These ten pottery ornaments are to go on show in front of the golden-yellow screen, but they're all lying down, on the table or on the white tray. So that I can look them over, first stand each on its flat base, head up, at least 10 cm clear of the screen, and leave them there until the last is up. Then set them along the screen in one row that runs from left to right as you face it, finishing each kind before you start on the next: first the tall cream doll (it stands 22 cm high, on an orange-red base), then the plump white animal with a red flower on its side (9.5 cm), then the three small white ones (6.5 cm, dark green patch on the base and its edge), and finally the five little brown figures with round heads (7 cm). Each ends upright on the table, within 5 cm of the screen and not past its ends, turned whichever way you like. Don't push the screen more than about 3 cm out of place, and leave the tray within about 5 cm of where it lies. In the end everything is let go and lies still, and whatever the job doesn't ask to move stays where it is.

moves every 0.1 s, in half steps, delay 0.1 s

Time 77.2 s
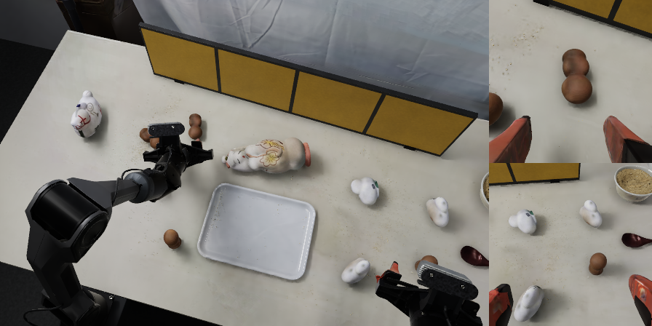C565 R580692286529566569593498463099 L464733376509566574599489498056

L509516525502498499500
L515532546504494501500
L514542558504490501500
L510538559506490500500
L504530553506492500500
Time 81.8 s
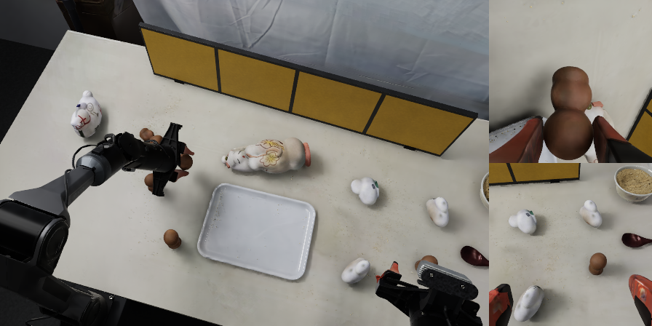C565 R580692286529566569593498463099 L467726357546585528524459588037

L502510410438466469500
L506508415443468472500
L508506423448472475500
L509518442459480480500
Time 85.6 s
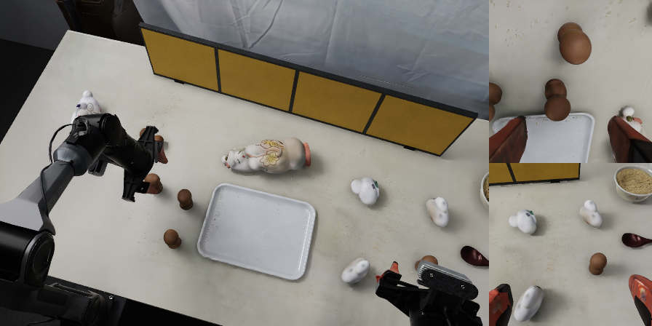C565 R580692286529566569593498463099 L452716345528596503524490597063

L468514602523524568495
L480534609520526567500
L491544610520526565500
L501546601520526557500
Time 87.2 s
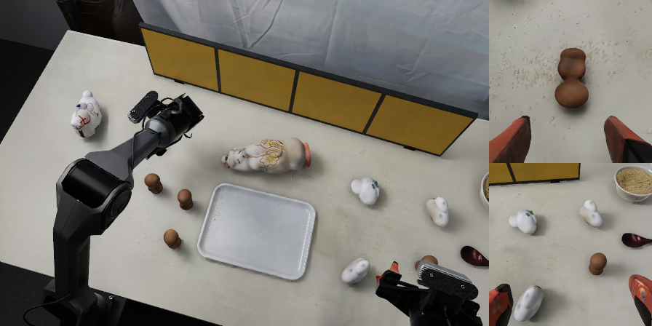C565 R580692286529566569593498463099 L449730377461589524558503581057

L501496504
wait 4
L489522507
L480546512503500503500
L475564513
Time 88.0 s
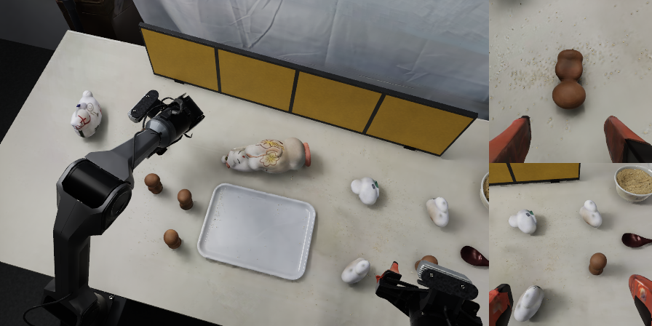C565 R580692286529566569593498463099 L449730378461589525558502581057

L466574513
L468568511
L469558508499498502500
L475546507
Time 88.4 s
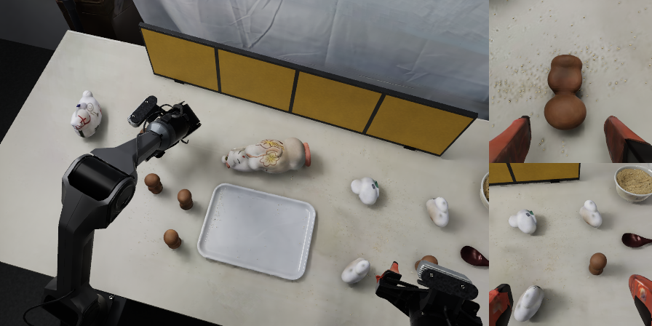C565 R580692286529566569593498463099 L446739381461588527559501581057

L478540504
L482530501
L486522495
L488516493496498501495
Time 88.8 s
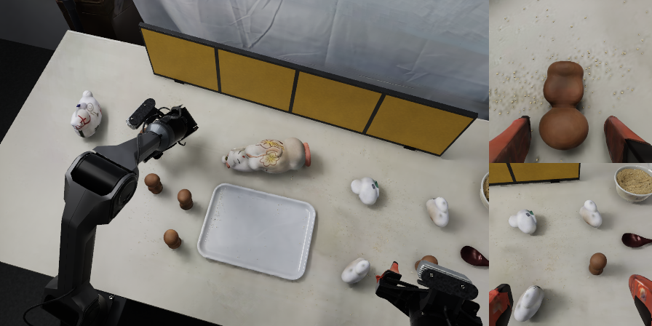C565 R580692286529566569593498463099 L444743383460587528559501581057

L490514492496498501495
L490514492497498503490
L490514492497498503490
L492512494496498501490
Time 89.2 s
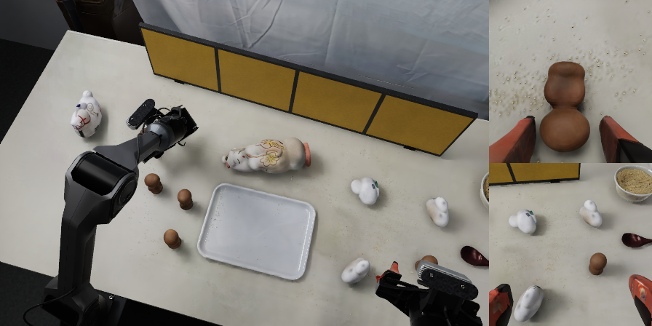C565 R580692286529566569593498463099 L444743383460587528559501581049

L495508495498498501490
L498502499498500501490
L499502498500500500490
L499502498500500500495
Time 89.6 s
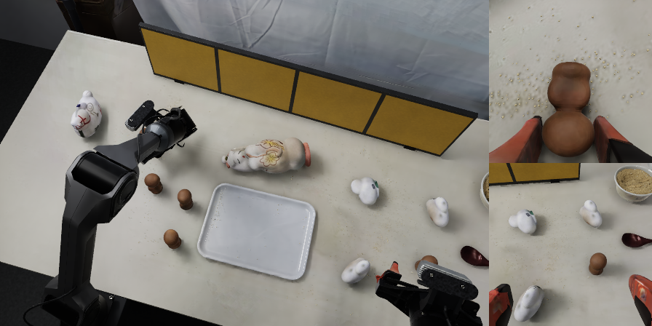C565 R580692286529566569593498463099 L442744382459587527558502581038

L499502498500500500495
L499502498500500500495
L499502498500500500505
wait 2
L502466499
L504432501499500498500
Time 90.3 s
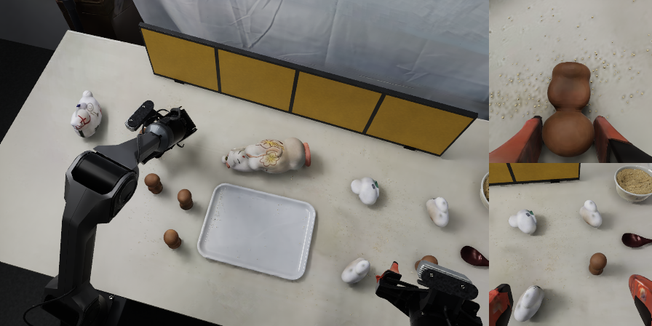C565 R580692286529566569593498463099 L442744382459587527558502581038

L545406482499500482500
L587388468500498463500
L625394449500500448500
L649406437496502441500
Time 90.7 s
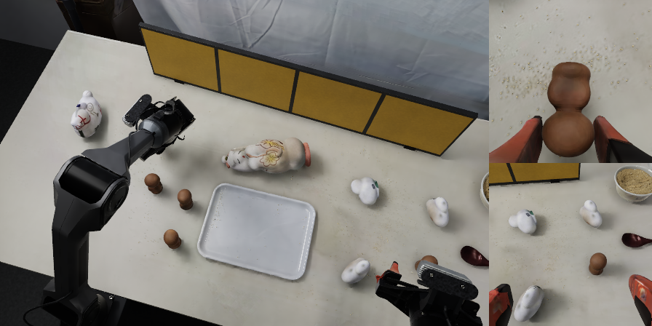C565 R580692286529566569593498463099 L446735380465590525557499582038

L656416426496504439500
L653418423493506438500
L652420417491508438500
L651424413488510439500
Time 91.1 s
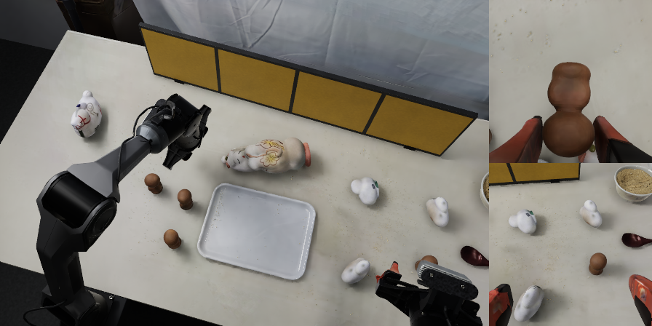C565 R580692286529566569593498463099 L471722367498598522553482583038

L653434408484510440500
L655438406482512441500
L656448404476512442500
L658454401473514445500
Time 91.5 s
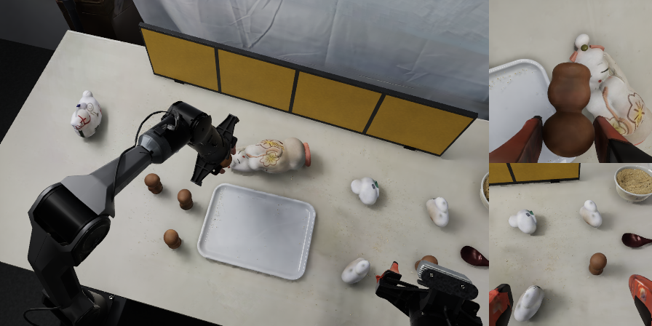C565 R580692286529566569593498463099 L490715355525596512550476584038

L658466401467514447500
L661476404465514447500
L660494409462512452500
L658506411459512455500
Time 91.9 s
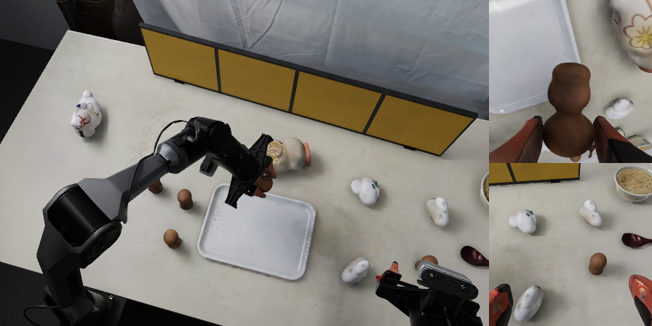C565 R580692286529566569593498463099 L516713337552585490548481586038

L655520414455508458500
L651528415455504458500
L642534422456500460500
L634538428458496462500
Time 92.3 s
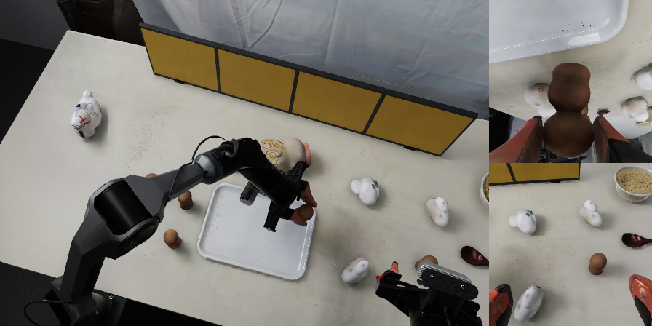C565 R580692286529566569593498463099 L539722323566569468548495588038

L597536453471496471500
L565532472484498479500
L538514488496498485500
L525498499501500487500
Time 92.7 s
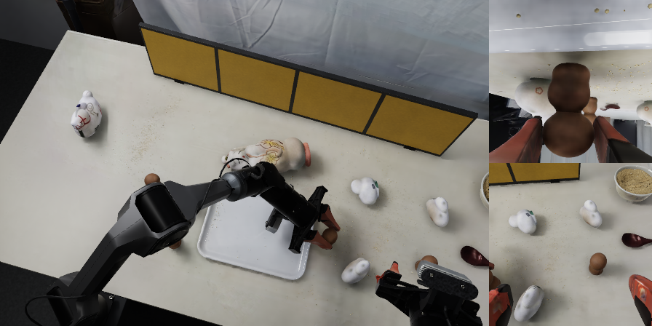C565 R580692286529566569593498463099 L551733314573556460545505589038

L519488501503500489500
L516490498502500491500
L516492498502500491500
L514496498500502492500
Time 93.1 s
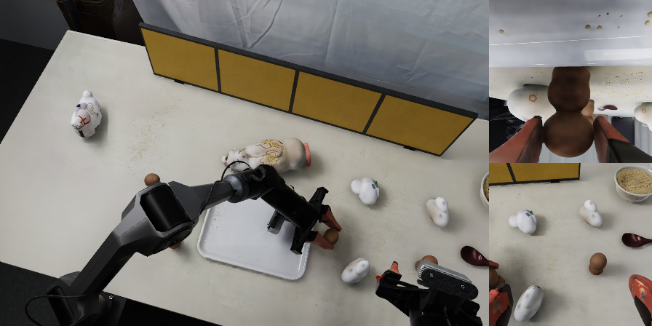C565 R580692286529566569593498463099 L552735315574554461545504589038

L512498497500502494500
L511500495
L509500495
L509500495
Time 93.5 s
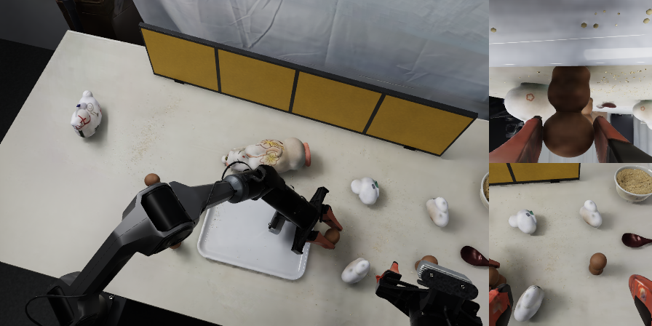C565 R580692286529566569593498463099 L553735315575553461544503590038

L509500495501502496532
L509500495501502496532
L509496495501502496520
L510486497
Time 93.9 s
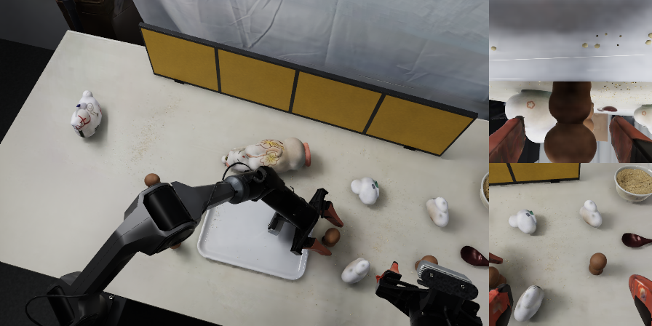C565 R580692286529566569593498463099 L553737315575553460545503589067

L508484500
L508486500
L506488498
L503492497
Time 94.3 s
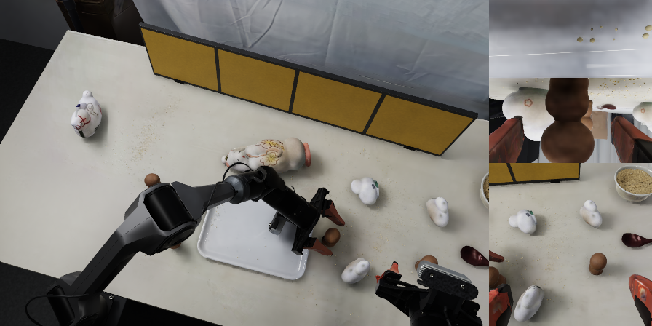C565 R580692286529566569593498463099 L553737315575553461545503589069

L501494498
L499496498
L500496500
L500496500
L500496500
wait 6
R500498508493494496500 L477480515
R501496518487488491500 L454460529502500501500
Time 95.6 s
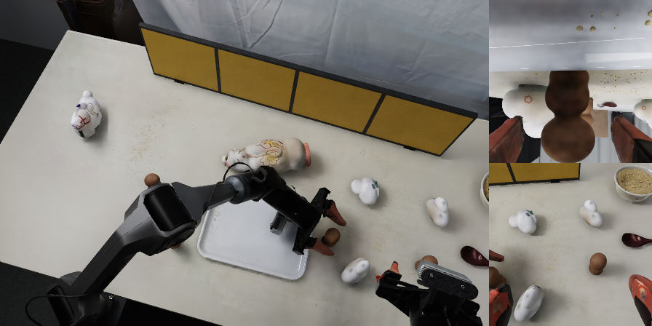C565 R580692286529567569593498463099 L554735315576552460545502589069

R503490534479478485500 L419436547519504501500
R504490545474470480500 L391428565534506501500
R502492553469464477500 L372426572549508503500
R502496560467460476500 L364428570559512503500
